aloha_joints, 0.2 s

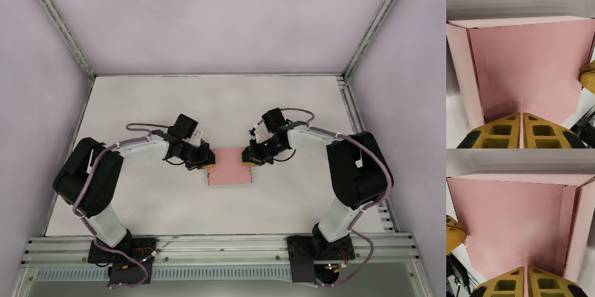R joints 21 102 57 -30 -39 24, 284 -82 53, -4 66 -75, 3 -75 -66, 0. L joints -31 101 56 -19 34 -42, 276 27 55, 2 -66 -75, 4 -75 66, 0. Camera -112 -3 852, 49 -1 -87, -1 -100 0
[-0.545, 1.765, 0.975, -0.323, 0.586, -0.740, 0.00, 0.371, 1.772, 0.998, -0.525, -0.673, 0.415, 0.00]

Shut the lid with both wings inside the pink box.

[-0.545, 1.765, 0.980, -0.331, 0.585, -0.741, 0.00, 0.371, 1.768, 1.007, -0.542, -0.674, 0.416, 0.00]
